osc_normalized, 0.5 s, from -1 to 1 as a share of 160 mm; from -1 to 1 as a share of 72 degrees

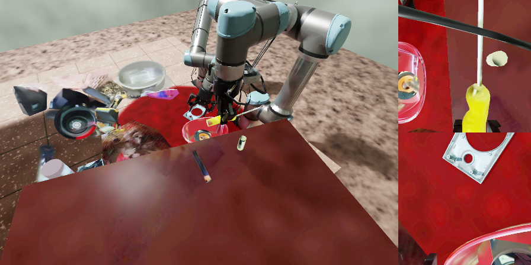R 313 117 163, 35 -10 -93, -71 62 -33, 78. L 400 411 432, -1 0 -100, 33 94 -1, 28. Camera 693 720 874, -34 -53 -78, -84 55 0

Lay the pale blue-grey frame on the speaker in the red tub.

[-0.040, -0.434, -0.084, 0.102, 0.190, -0.344, -0.77, 0.000, 0.000, 0.000, 0.000, 0.000, 0.000, 1.00]
